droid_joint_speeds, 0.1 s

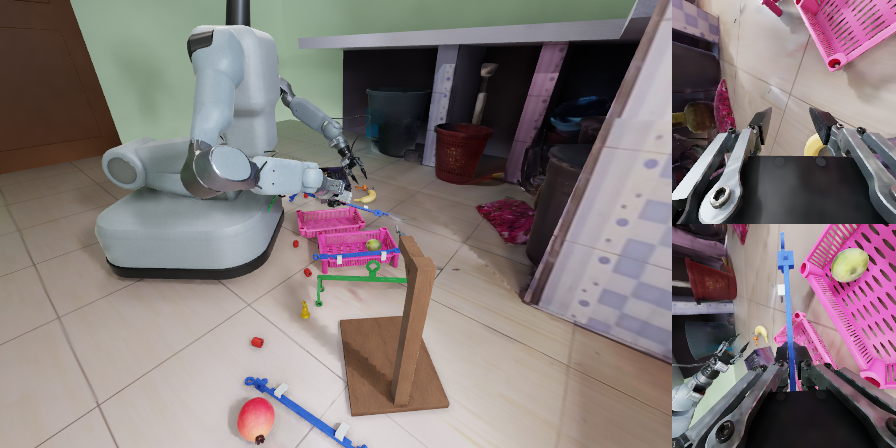R joints -52 42 -33 110 116 0 20, 338 13 200, 41 66 -63, -25 -58 -77, 8. L joints 74 -23 -7 -91 26 -17 20, 423 349 174, 52 -41 -75, -75 21 -63, 53. Camera 328 -1060 712, -2 87 -49, 100 3 0

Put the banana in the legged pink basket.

[0.30, 0.21, -0.24, 0.02, -0.51, -0.05, 0.74, 1.00, -0.62, -0.23, 0.29, 0.26, 0.60, 0.25, 0.70, 0.47]
